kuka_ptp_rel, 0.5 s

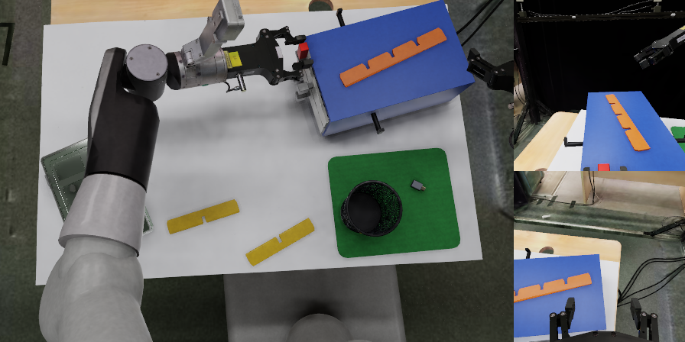R joints -7 19 1 -126 28 60 -11, 467 -229 198, 82 11 -55, 13 -99 0, 69. L joints -41 22 40 -43 -27 -13 -66, 523 56 116, 21 -94 -26, -98 -21 0, 37. Camera 204 146 816, 17 -1 -98, -6 -100 0

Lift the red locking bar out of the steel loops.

L: PTP_REL {A1 -0.02, A2 0.07, A3 0.16, A4 -0.16, A5 -0.13, A6 0.07, A7 0.05}
L: GRIP(0.0)
